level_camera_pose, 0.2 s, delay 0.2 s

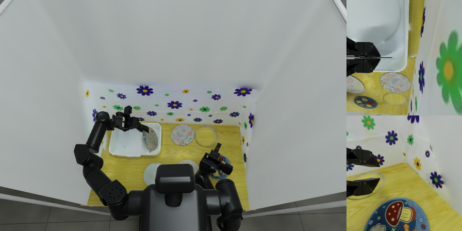R 282 1218 451, 40 60 69, -30 80 -52, 30. L -197 1229 576, 54 84 2, 84 -54 0, 3. Camera 1349, -1 87 49, 100 1 0
R571805363540560569470580448030 L451807394554584502584446500003

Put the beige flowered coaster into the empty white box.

R570805363540560569470580448030 L441818393550586501586450500035
